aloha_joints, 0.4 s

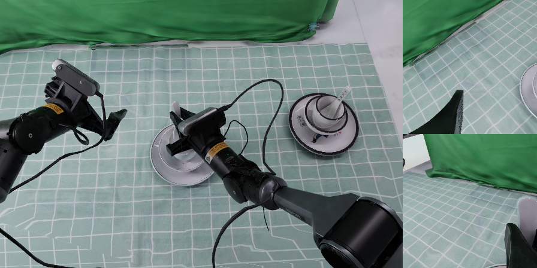R joints 41 102 -48 4 -42 2, 376 21 175, 78 59 -23, 58 -81 -11, 14. L joints -12 76 -62 -24 32 44, 372 174 250, 68 -36 -63, -58 -80 -16, 98. Camera -12 -10 885, 43 -3 -90, -1 -100 2
[-0.213, 1.327, -1.079, -0.410, 0.557, 0.772, 0.99, 0.718, 1.787, -0.838, 0.065, -0.734, 0.032, 0.14]

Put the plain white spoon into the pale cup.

[-0.213, 1.327, -1.079, -0.410, 0.557, 0.772, 1.00, 0.704, 1.921, -0.792, 0.032, -0.922, 0.076, 0.00]
